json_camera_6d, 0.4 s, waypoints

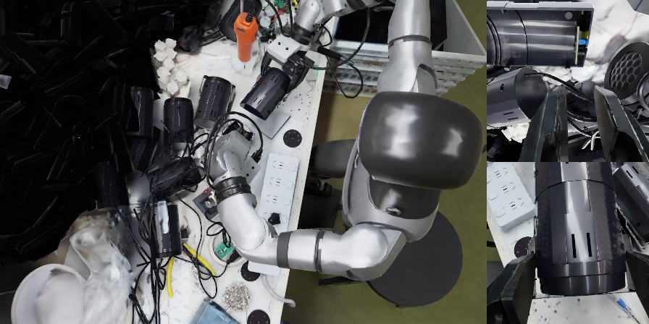R 75 -184 991, -40 74 54, -78 -59 22, 69. L -67 -23 1009, -27 1 96, -59 79 -18, 21. Camera 1061, 0 -22 -97
{"right": {"position": [0.075, -0.184, 0.991], "rotation": [-0.481, 0.329, -0.813, -0.778, -0.588, 0.222], "gripper": 0.069}, "left": {"position": [-0.067, -0.023, 1.009], "rotation": [0.759, 0.618, 0.207, -0.591, 0.786, -0.178], "gripper": 0.021}}

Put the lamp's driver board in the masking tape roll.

{"right": {"position": [0.075, -0.184, 0.991], "rotation": [-0.481, 0.330, -0.812, -0.777, -0.589, 0.221], "gripper": 0.058}, "left": {"position": [-0.071, -0.014, 1.050], "rotation": [0.770, 0.604, 0.206, -0.576, 0.797, -0.185], "gripper": 0.021}}
